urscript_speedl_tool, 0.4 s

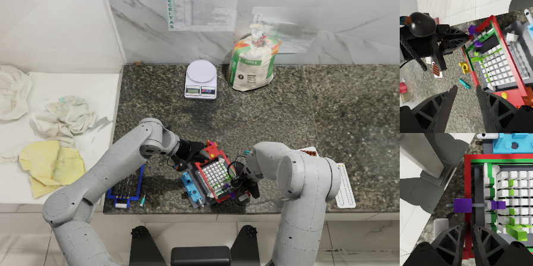R 165 1157 360, -23 96 -13, -48 0 88, 8. L 40 1025 436, 71 70 0, -70 71 -1, 31. Camera 1236, 2 88 47, 100 -2 0

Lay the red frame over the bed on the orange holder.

speedl(in_tool([0.001, 0.001, 0.005, 0.00, 0.00, 0.00]), a=5) # right
rq_move(255) # right
speedl(in_tool([0.000, 0.000, 0.000, 0.00, 0.00, 0.00]), a=5) # left
rq_move(158) # left
